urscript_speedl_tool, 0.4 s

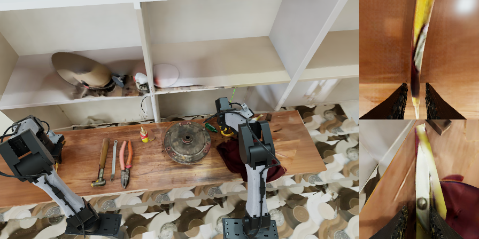R 309 949 600, 64 69 32, 45 -1 -89, 26. L -562 942 399, 4 98 -18, 100 -2 8, 24. Camera 963, 0 83 55, 100 1 0

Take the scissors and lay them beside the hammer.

speedl(in_tool([0.056, 0.020, -0.075, 0.10, 0.02, -0.05]), a=5) # right
rq_move(255) # right
speedl(in_tool([0.000, 0.000, 0.000, 0.00, 0.00, 0.00]), a=5) # left
rq_move(190) # left
